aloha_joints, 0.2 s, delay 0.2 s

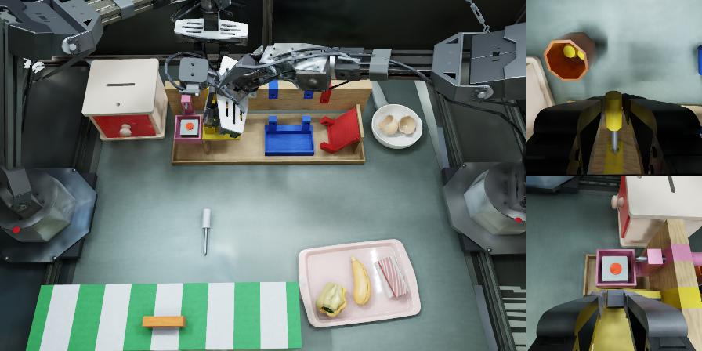R joints -18 30 -15 7 38 -22, 167 126 119, 8 59 -80, 100 -1 10, 17. L joints 45 33 -21 -2 84 -45, 323 127 89, -12 7 -99, -1 -100 -7, 14. Camera -289 26 770, 44 -1 -90, -2 -100 1
[0.789, 0.579, -0.358, -0.040, 1.472, -0.794, 0.23, -0.306, 0.528, -0.262, 0.127, 0.660, -0.388, 0.27]

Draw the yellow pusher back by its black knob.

[0.765, 0.543, -0.301, -0.042, 1.449, -0.811, 0.00, -0.304, 0.527, -0.264, 0.123, 0.658, -0.394, 0.00]
